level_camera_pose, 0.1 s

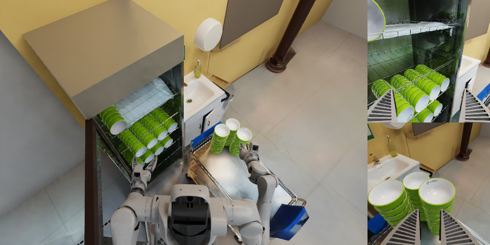R 399 1171 571, 9 62 78, 98 8 -17, 35. L -229 1124 464, 3 37 93, 100 0 -3, 119. Camera 1568, 0 84 54, 100 0 0
R600793393509562578598508483035 L443781366503537593600500497119

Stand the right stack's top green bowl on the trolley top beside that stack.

R609793401512566574597507478036
